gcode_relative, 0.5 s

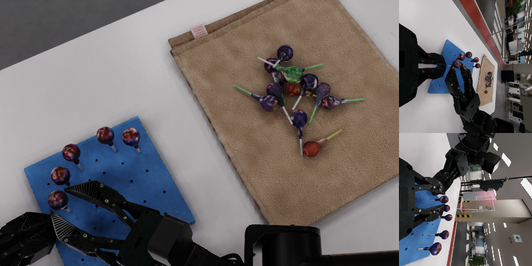R 500 118 64, 81 58 -9, 58 -82 -4, 33. L 491 146 27, 28 -73 -62, -94 -34 -3, 0. Camera 236 38 745, 36 -19 -91, -46 -89 0

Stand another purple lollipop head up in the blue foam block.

T1 G91 G1 X-21.4 Y-31.4 Z18.1 A-0.3 B2.7 C-4.0 S32.9
T2 G91 G1 X-0.1 Y-0.5 Z0.5 A-0.1 B-0.3 C0.0 S0.0
